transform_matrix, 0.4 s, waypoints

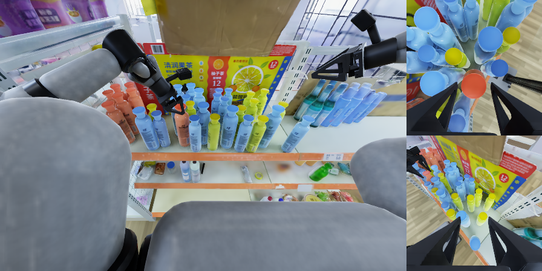R 492 -300 339, 57 58 -58, 72 -70 1, 54. L 494 156 205, 21 -42 -88, -89 -45 0, 66. Base. Camera 66 60 494, 69 0 -72, 1 -100 0
right matrix: 0.395 0.718 0.573 0.492 0.424 -0.696 0.579 -0.300 0.815 0.015 -0.579 0.339; gripper: 0.054
left matrix: 0.400 -0.892 0.211 0.494 -0.784 -0.453 -0.425 0.156 0.475 0.004 -0.880 0.205; gripper: 0.066
base: 0.000 0.000 0.000

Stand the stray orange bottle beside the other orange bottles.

right matrix: 0.400 0.709 0.580 0.492 0.423 -0.705 0.570 -0.301 0.813 0.017 -0.582 0.339; gripper: 0.056
left matrix: 0.406 -0.889 0.214 0.498 -0.781 -0.458 -0.425 0.149 0.476 0.005 -0.880 0.199; gripper: 0.025
